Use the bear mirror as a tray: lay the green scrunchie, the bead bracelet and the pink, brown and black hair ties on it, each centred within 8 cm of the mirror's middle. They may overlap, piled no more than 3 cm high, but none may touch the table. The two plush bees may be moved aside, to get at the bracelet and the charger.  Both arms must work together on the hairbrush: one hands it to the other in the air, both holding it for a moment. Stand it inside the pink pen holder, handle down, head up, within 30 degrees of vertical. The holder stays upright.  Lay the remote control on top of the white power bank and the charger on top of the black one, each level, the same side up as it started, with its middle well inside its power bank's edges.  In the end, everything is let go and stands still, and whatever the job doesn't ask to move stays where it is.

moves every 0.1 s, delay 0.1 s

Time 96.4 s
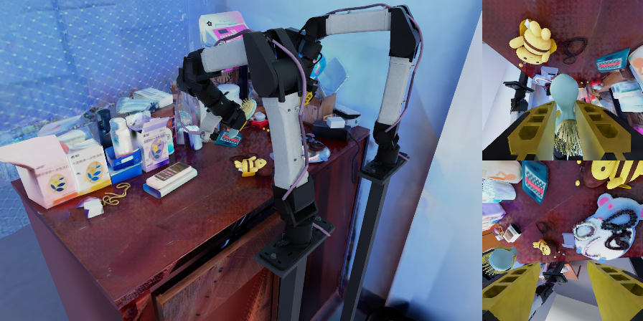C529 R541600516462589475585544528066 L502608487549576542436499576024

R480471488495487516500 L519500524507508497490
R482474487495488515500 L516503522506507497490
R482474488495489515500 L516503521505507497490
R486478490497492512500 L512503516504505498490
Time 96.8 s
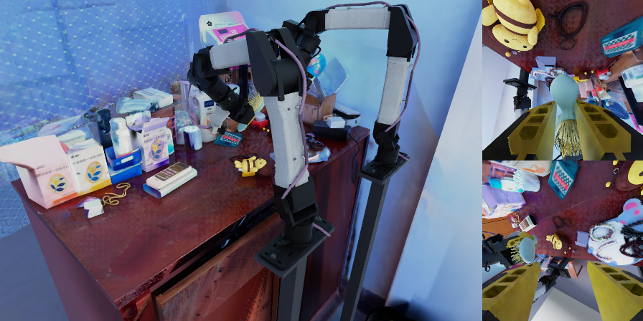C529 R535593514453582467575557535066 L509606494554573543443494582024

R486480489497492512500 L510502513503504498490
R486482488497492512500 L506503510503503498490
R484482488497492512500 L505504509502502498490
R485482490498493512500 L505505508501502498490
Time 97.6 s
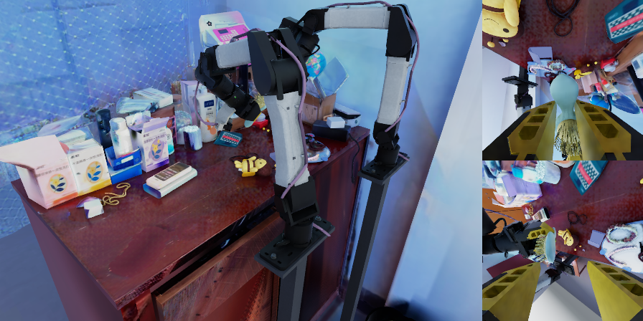C529 R531589510447574459564567537066 L514605498557570543447491585024

R492491497502497506500 L499514498496500500490
R493492498502498505500 L499514497496500500490
R493493498502497504500 L499513497496500500490
R494493498502498504500 L499513497496500500490
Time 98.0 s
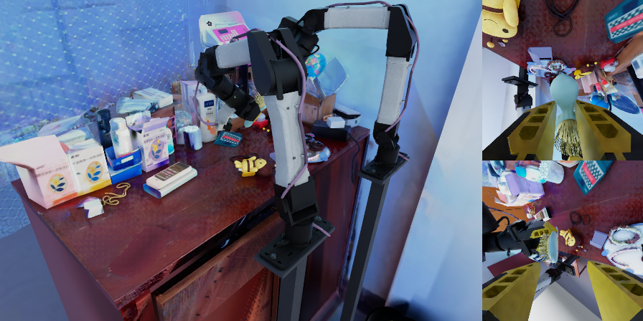C529 R530588510446573458563568538066 L514605498557570543447491585024

R494493497502498504500 L499513497496500500490
R494492497502498504500 L499513498496500500490
R494492497502498504500 L499513498497500500490
R494492498502498504500 L499512498497500501490
R494492498502498504500 L499510497
R494492498502498504500 L499510497
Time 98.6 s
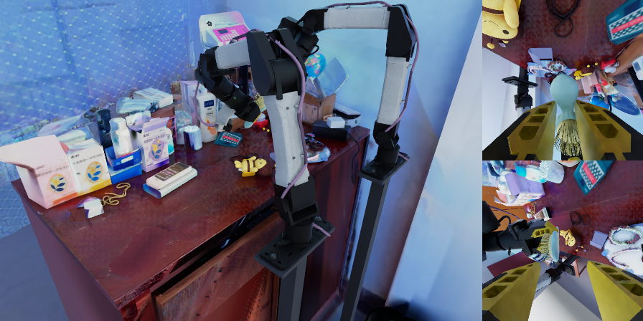C529 R530588510446573458562568538066 L514606499558570543447491585024

R494492498502498504500 L499510497497500501490
R494492498502498504500 L499510497
R495492498501498504500 L500510497497500500490
R496494499501499503500 L500510497497500500490
R498497500 L500510497
R498497499 L500509497
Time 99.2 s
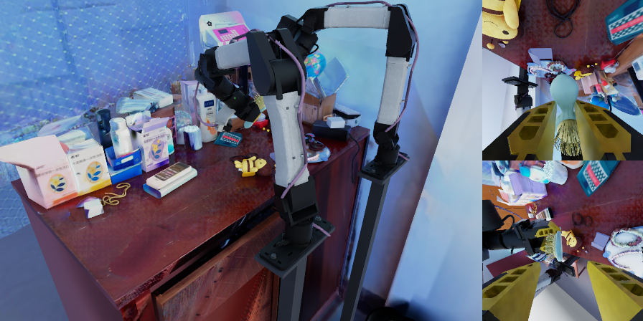C529 R529587510445572459561569540066 L513606499557570543447491585024

R499497499 L500510497
R499498499 L499509498
R499498499 L499508498
R499498499 L499507498
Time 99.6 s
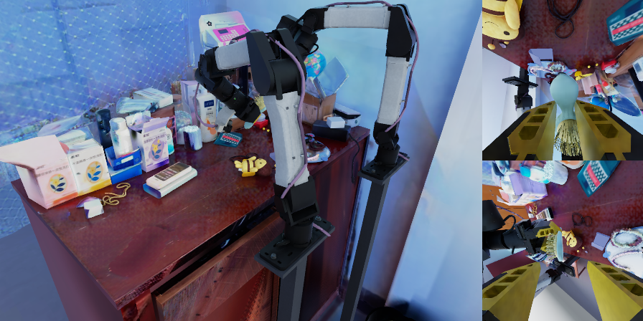C529 R529587510445572459561569540066 L514607498558570542447492585024

R499498499 L499507498
R499498499 L499507498
R499498499 L499507498
R499498499 L499507498
R500498499 L499507498
R500498499 L499507498
R500498499 L499506498
R500498499 L499504499
R500498499 L499502499
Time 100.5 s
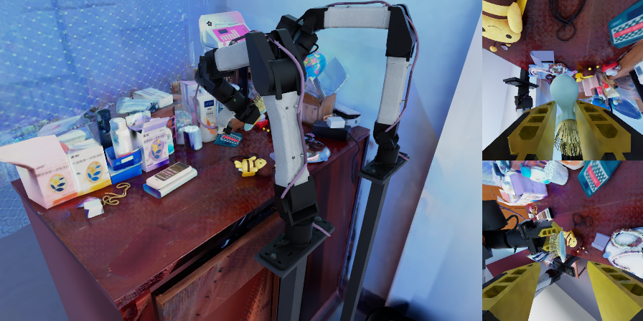C529 R529587510444572459560569540066 L513608498558571541447493585024

R500498499
R500498499
R500498499
R492506495
R485513492501500500500
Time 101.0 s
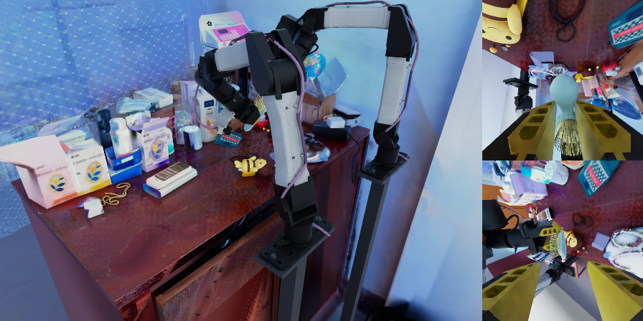C529 R529587510444572459560569540066 L513609498557571541447493585024

R486514492
R487521494
R488525498500504496500
R488527498501504496500
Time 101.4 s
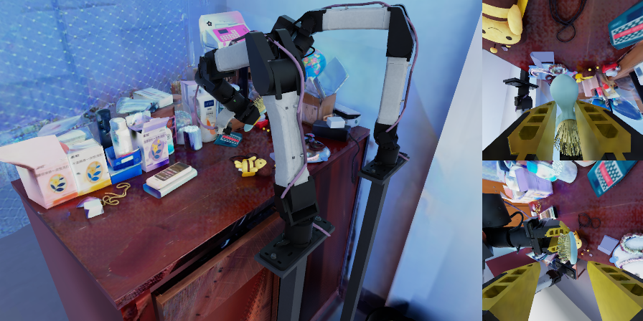C529 R524588506443570458556571542066 L513609498557571541447493585024

R489525498501504496500
R493519501501504496500
R494517502501504497500
R495518502501504496500
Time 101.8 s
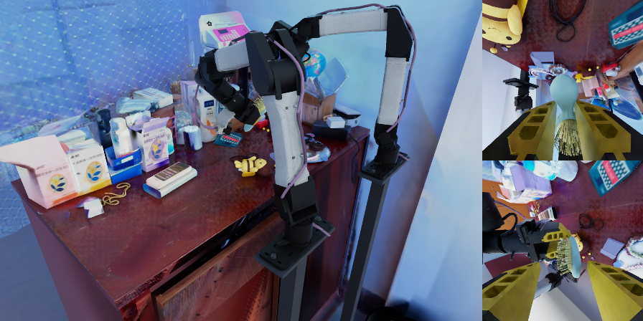C529 R521591504443571458557571542066 L513609498557571541448493585024

R495520500501503496500
R496520500501503496500
R497517499499502496500
R499513499498502497500
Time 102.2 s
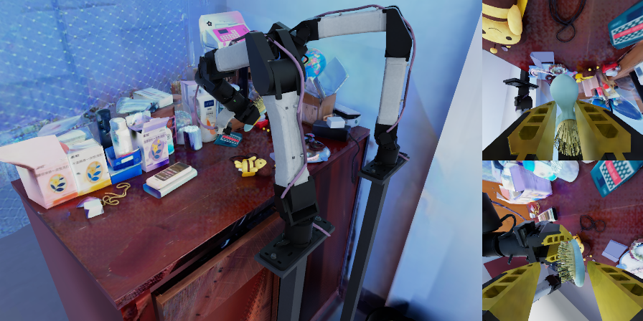C529 R519593503443571459557571542066 L513609498557571541448493585024

R500512500498502497494
R501511500498502497494
R502511500498501497488
R502511500498501496488
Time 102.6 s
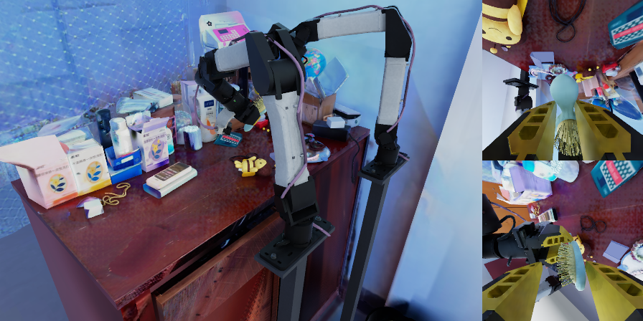C529 R519593503442571459557571542059 L513609498557571541448493585024

R502511499498501496488
R502511500499501496488
R502511500499501497488
R501509499498501497488
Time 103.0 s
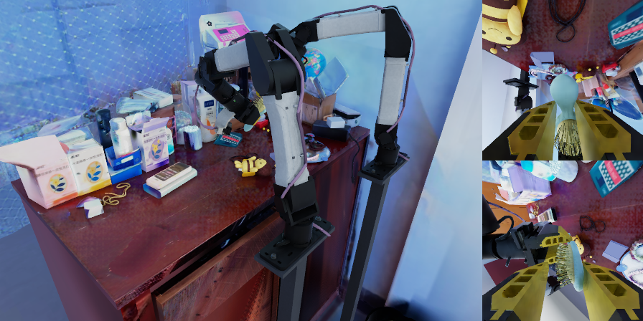C529 R519594503443571459558570542040 L513609498557571541448493585024

R501508498498501498488
R500506498498500499488
R500505497498500499488
R500505497497500499494
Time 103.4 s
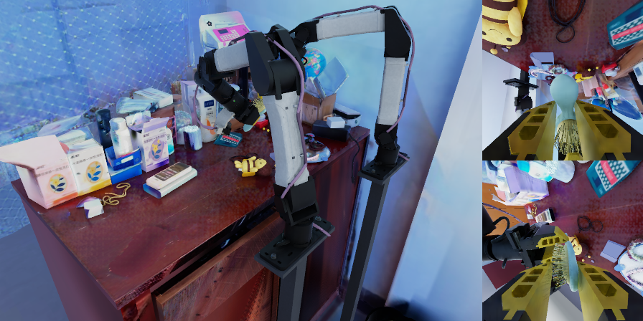C529 R519595503444572460559569542031 L513609498557571541447493585024

R500505497497500499494
R500505497497500499494
R500505497498500499504
R500505497
R500505497
R500505497
R500505497
R500505497
R500505497
R500505497
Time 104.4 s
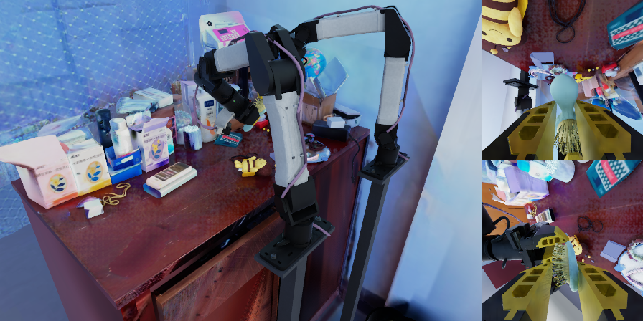C529 R519595503444572460559569542031 L513609498557571541447493585024

R500504498
R500503498 L501498501
R500503498 L502498502
R501503498 L502498502
R501503498 L502498501
R500503498 L501498501
R501503498 L502498501
R501503498 L502498501
R501503498 L502498502
R501503498 L502498502
R501503498 L502498502
R501503498 L502498501501500499532
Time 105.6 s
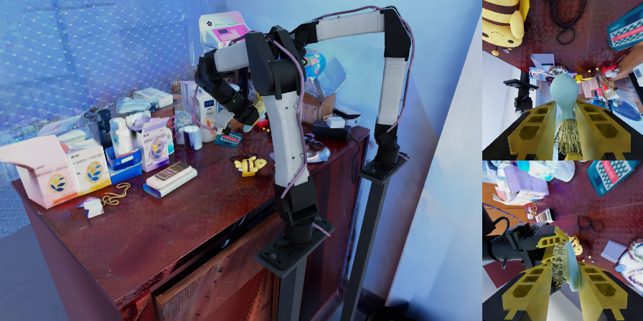C529 R519595503443572459559570541031 L513609498557572541447493585024

R501502499 L502498501501500499533
L501498501501500499522
R500500504 L498498500
R501500505 L497498499
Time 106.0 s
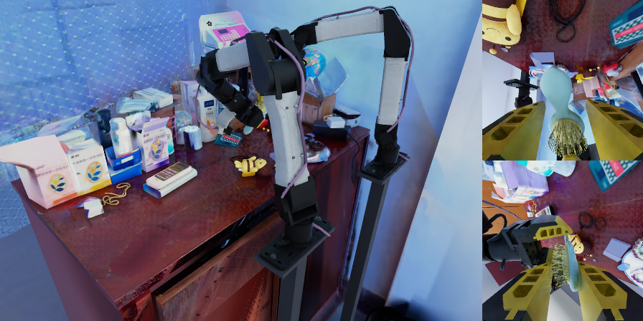C529 R519596501444571457559570540030 L514609498557571541448493585055

R501500505 L497498499
R501500505 L488488493
R501500506 L479477487
R501499506 L480476488
R509489513503500500500 L478484486501504505500
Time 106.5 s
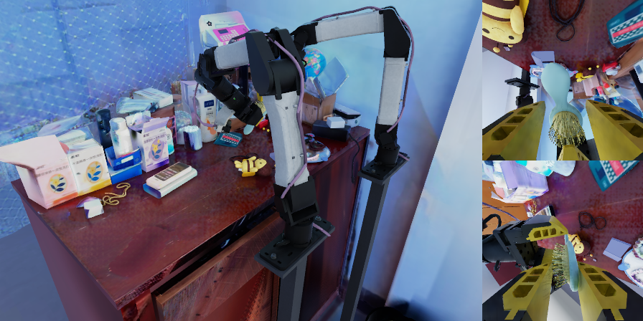C529 R519596501445571457559570540030 L512606497557571541448492585055

R517480521504500500500 L482496483499510509500
R517477520504499501500 L486501484498511509500
R519476527511495502500 L484509487499513513495
R522479528518490502500 L485516488499515515495
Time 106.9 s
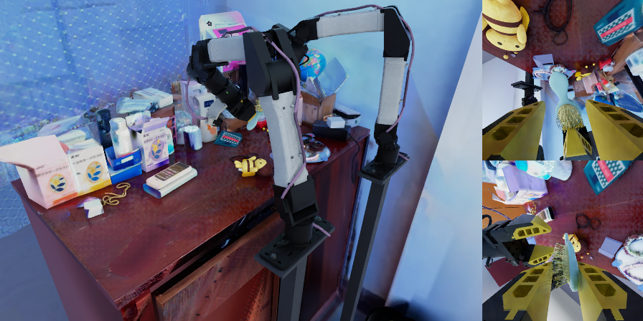C529 R522593505445572458560569541030 L508603496555574539456487589055

R523483531523486502500 L485522491499518518495
R523490534526485500500 L485524493500520520500
R524497533526484497500 L485524495500521521500
R525499532526483495500 L485523496500522522500
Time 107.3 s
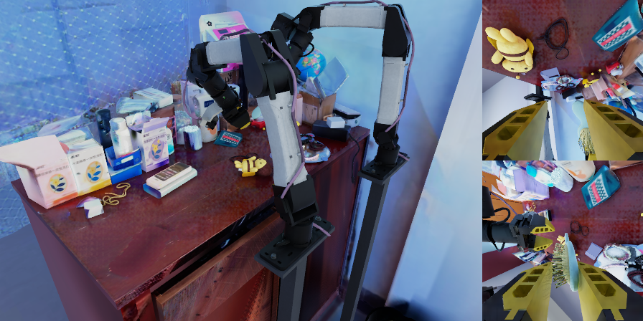C529 R526587513446577465551563559030 L505609494549581530472482594049

R527498532526482495500 L484523498501522521495
R529496532526481494500 L481523499501523521495
R531495531525480493500 L480522499500523521494
R532495531524479492500 L480522499500524521500
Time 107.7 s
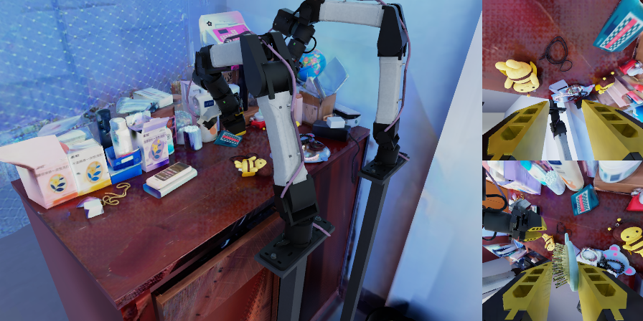C529 R531587521453584474540547578030 L504615494541589521497478598044

R533496530523478492500 L479520500500524521500
R534496529523478491500 L478518500500524521500
R534496529522477491500 L478518500499524520495
R534495529522477492500 L478518500498525520495
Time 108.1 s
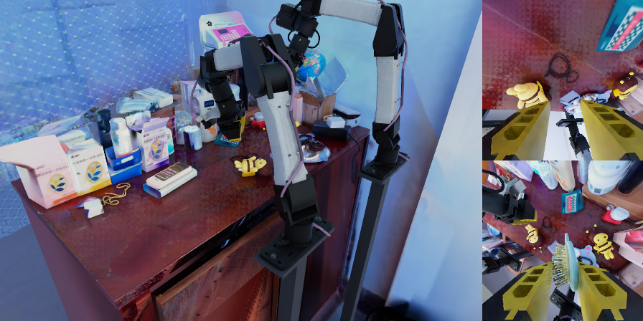C529 R538585528461590482525529593030 L502622494529595513522480595041

R533495529522477492500 L478517500497525519495
R533495529522477492500 L477516501497525519500
R532493529523477492500 L477514501497525519500
R532492530523478492500 L476512502497525519500
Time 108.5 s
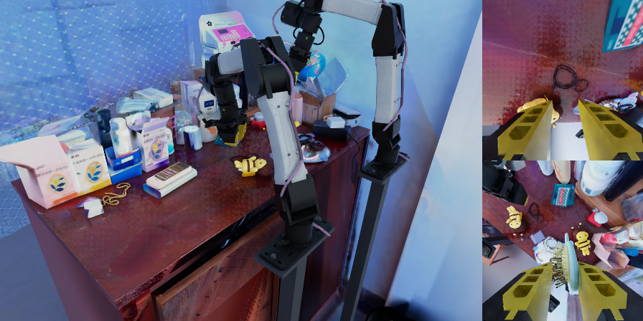C529 R544585536468594492505510599030 L499627494518598505546487588035

R532490531523478493500 L477510502497523517500
R532488531524478493500 L478509501497520516500
R531486531525479494500 L480507501497516513495
R530485531526479494500 L482505501497512511495
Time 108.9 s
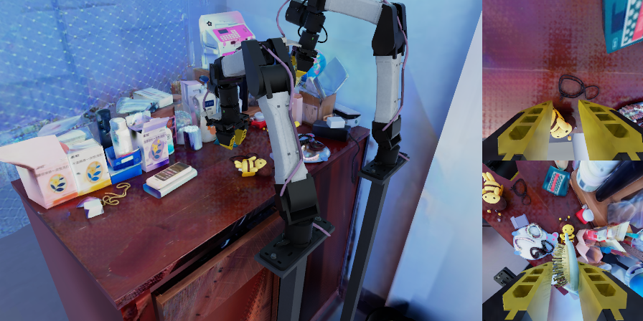C529 R550586544474596502484493599030 L497630495506600501565495576034

R530486531526480494500 L487504500498508507500
R529488531525481493500 L490502501500505504500
R524489525520486494500 L491499502501503503500
R521488522518488494500 L492499501500502503500
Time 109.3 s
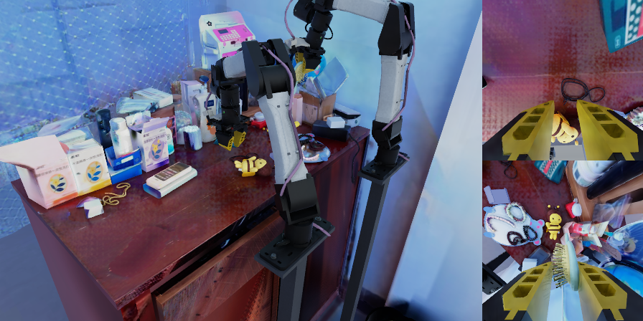C529 R557584551475596516466476591030 L496632495503600499571499571031

R519488519516490494500 L492499500
R520489516515492494500 L492499500
R519489514513494494500 L491499500
R519488513512495495500 L491499500
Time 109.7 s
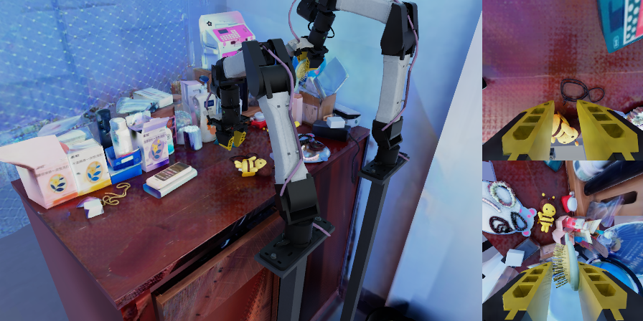C529 R559584555476594524455468583030 L496632496503600499571499570031

R514491510508497496500 L491499500
R511495507505499497500 L491499500
R508498505503500498500 L491499500
R507499504502500498500 L491499500
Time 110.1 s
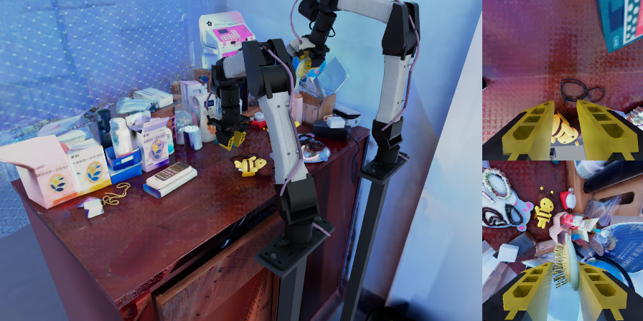C529 R560583557477593527451465580030 L496632496502600499571499570031

R508499504 L493499501
R508497504 L495499501
R508497504 L496500500
R508498503 L497501500
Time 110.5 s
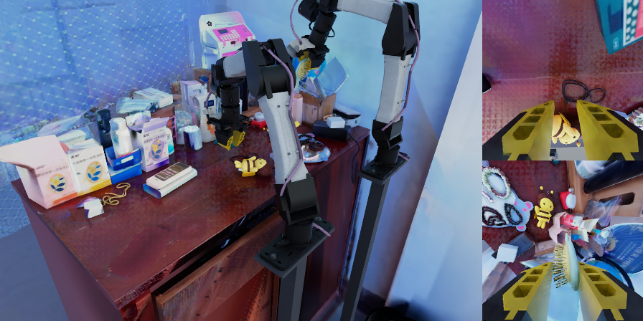C529 R560584557477593527450465579030 L495631496501600499572500569031

R508498503 L497501500
R508498504 L497501500
R508497503 L497501500
R508497503 L497501500
R508497503 L497500500
R508497503 L497500500
R508497503 L497500500
R508497503 L497500500
R507497502 L497500500
R506497501 L497500500
R505497500 L497500500
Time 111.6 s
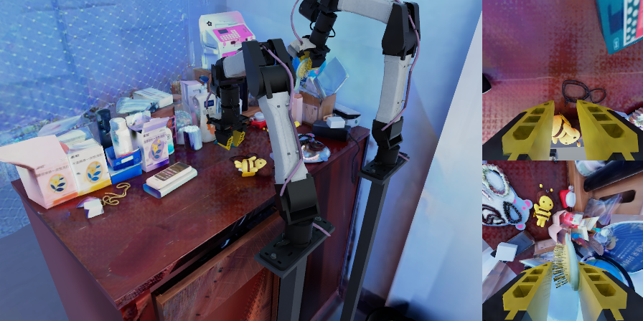C529 R561584558477593527450465579030 L495632496501600499572500569031

R505497500 L497500500
R505497500 L498500500
R505497500
R504497500
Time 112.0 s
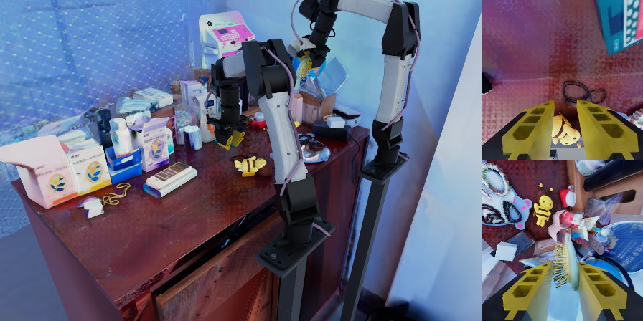C529 R561584558477593527450465579030 L495632496500600499572500569031

R503497500
R502497499
R501497499
R501497499
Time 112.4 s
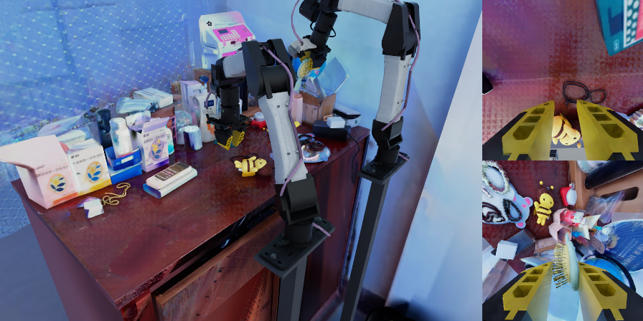C529 R562584558479594528450465579030 L495631496500600499572501569031

R501497499
R501497499
R501497499
R501497499
R501497499
R501497499
R500498500
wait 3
R497510506496499497490 L501511498500498499500
R494521511493498494490 L502521497500497499500
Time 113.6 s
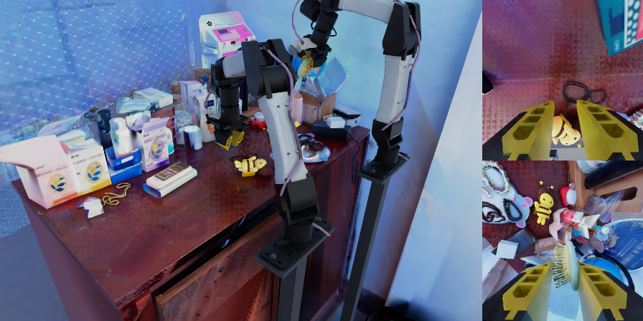C529 R562583558478594528450465579030 L495631496500600499572501569031

R491533516489497492490 L504527495500497499500
R488544518486497490490 L505528494499497499500
R487545516486497490490 L504523496500497499500
R486541514486498491490 L504519498
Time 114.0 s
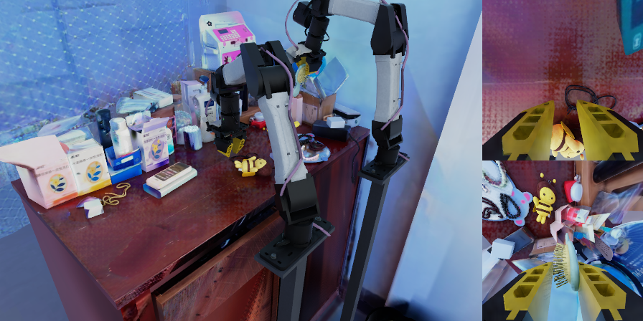C529 R560591563486597520447476581029 L495638495500600498571501570031

R487533510488498493490 L504518497
R490528507490499494490 L505518496
R493524503491499495490 L505517495
R493521503492499496490 L505517495
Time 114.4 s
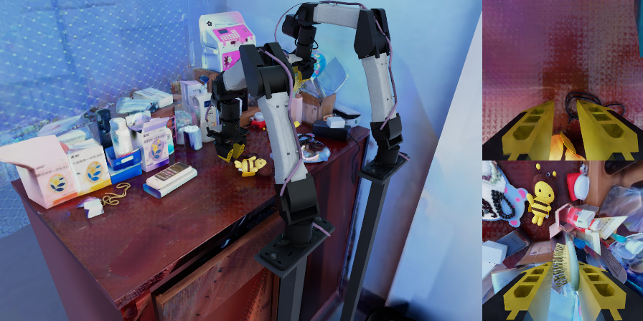C529 R556600568492599511445486582029 L495642494500600499570500571031

R495518500493499497490 L505513496
R497517498494499497490 L505512496
R498514497495499498490 L504512496
R498512497495499498490 L505512496
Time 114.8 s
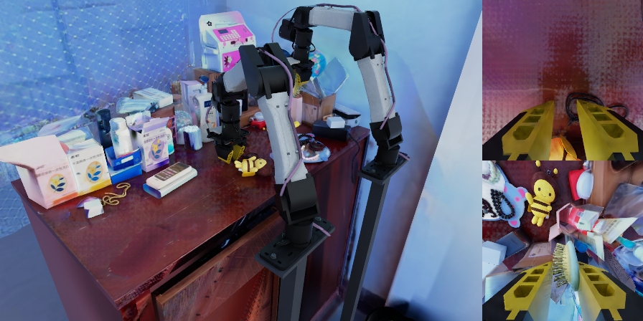C529 R556603569495600508444490582029 L495643494500600500570500571031

R498512497495499498490 L505512496499499499492
R498512497495499498490 L505512496499499499492
R498512496495500498490 L504512495499499499483
R498511496496500499490 L505512495499499499485
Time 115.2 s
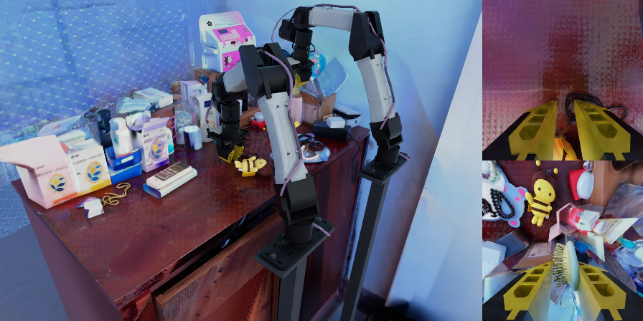C529 R556603569495600508444491582029 L495643494500600500570500571020

R499510496496500499490 L505512494499499499488
R499508496496500499490 L506512494498499498492
R499508496496500499490 L506512493498499498493
R499508496496500499490 L506512493498499498494
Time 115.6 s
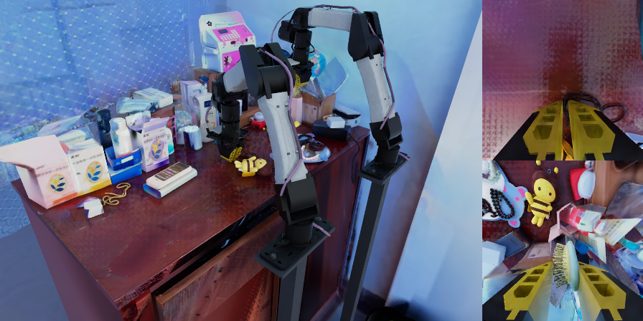C529 R556604569496600507444492582029 L495643495499600501570500571007

R499508496496500499490 L506512494498499498495
R499508496496500499490 L506512493498499498495
R499507497497500499490 L504499498
R499504497 L503487502
R499501498 L501477504
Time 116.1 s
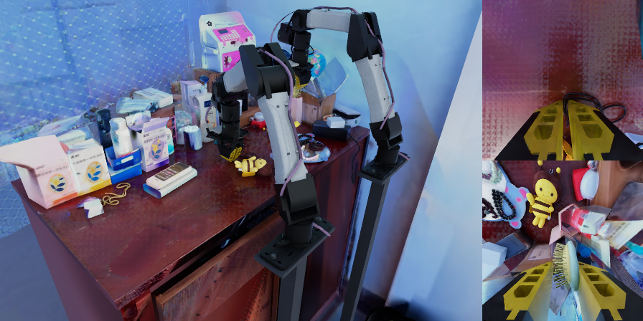C529 R555606569496600504444494583029 L495643495499600501570500571006

R499500498 L502471505499499499495
L504473500
L506479495497499498495
L506482493497499498495
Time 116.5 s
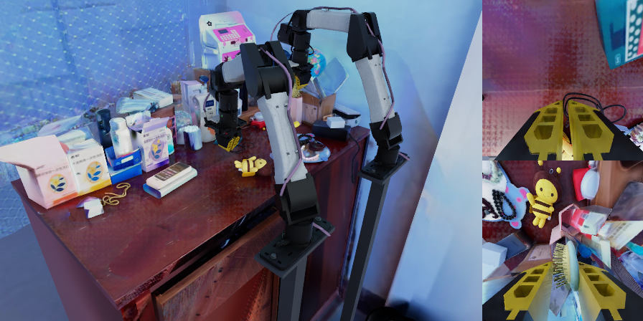C529 R555606569497600504444495583029 L493635499498600503570499571006

L506485494497499498495
L506485495
L505485496
L505487496
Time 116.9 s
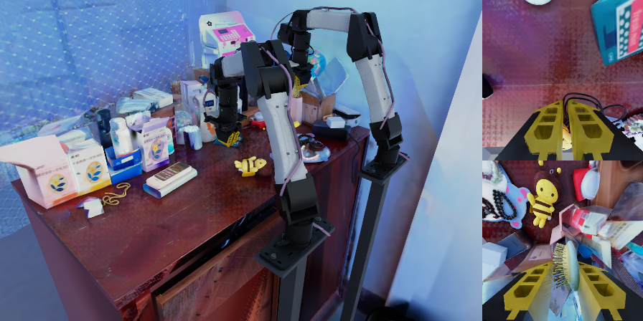C529 R556606569497600504444495583029 L493631499499600502570500571006

L506493493
L507498491497500498495
L507500492497500498495
L507500492497500498495
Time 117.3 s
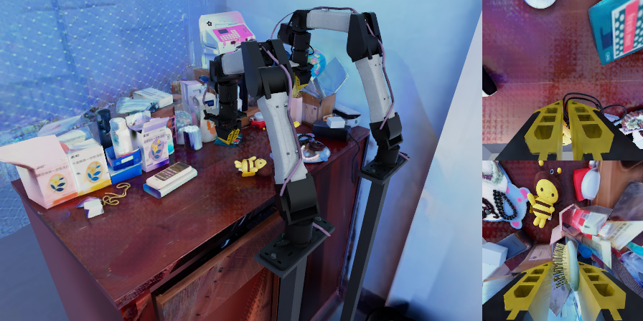C529 R556606569497600504444495583029 L493629499499600502570500571006

L507499493
L507500493
L506500494
L506500494
